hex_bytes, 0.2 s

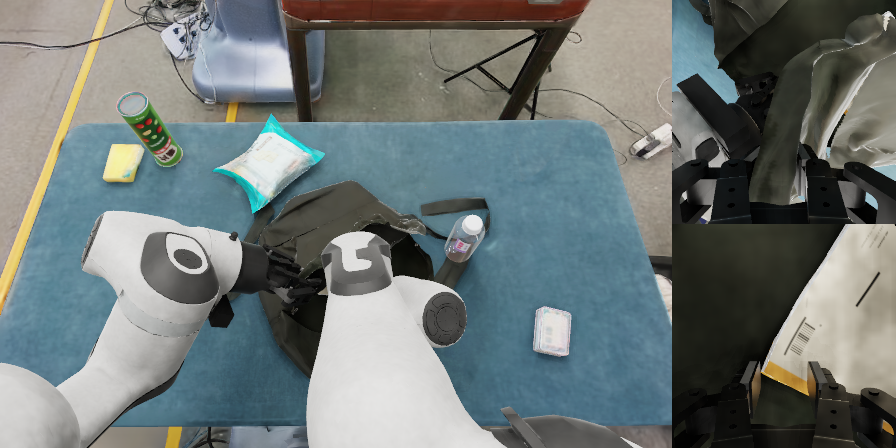R 75 833 206, -19 92 34, -46 -39 80, 33. L -51 661 183, 72 69 4, -45 42 79, 12. Camera 867, -1 92 40, 100 1 0

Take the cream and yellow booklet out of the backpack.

8027FB7FC8008008009C3800800800800800800FEF
